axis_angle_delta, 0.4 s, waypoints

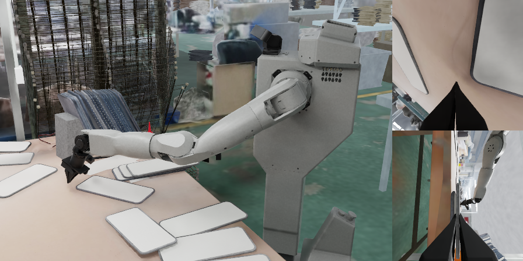R 452 -67 25, 25 97 -3, 3 2 100, 5. L 872 348 36, 43 3 -90, -90 13 -42, 0. Base. Head 25 57. Camera -168 1829 895, 29 -89 -34, -95 -31 0

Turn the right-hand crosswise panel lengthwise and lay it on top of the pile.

right position: -0.2 0.1 -0.5; rotation: -0.93 0.35 0.11 1.2; gripper: 2.2
left position: 0.0 -0.2 0.1
